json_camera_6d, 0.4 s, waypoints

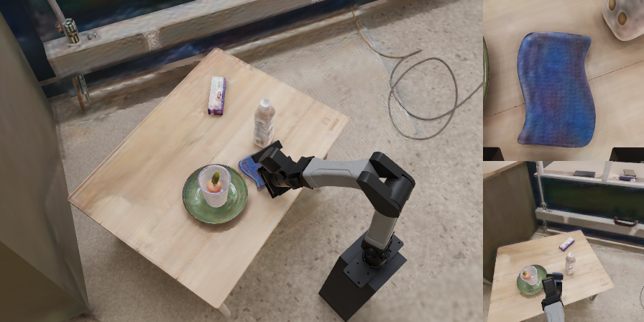R 104 90 1445, -29 5 95, 82 -50 28, 29. Camera 1311, 0 -50 -87
{"arm": {"position": [0.104, 0.090, 1.445], "rotation": [-0.488, -0.867, -0.106, 0.822, -0.497, 0.279], "gripper": 0.029}}

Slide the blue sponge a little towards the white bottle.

{"arm": {"position": [0.083, 0.067, 1.454], "rotation": [-0.485, -0.867, -0.113, 0.822, -0.497, 0.279], "gripper": 0.029}}
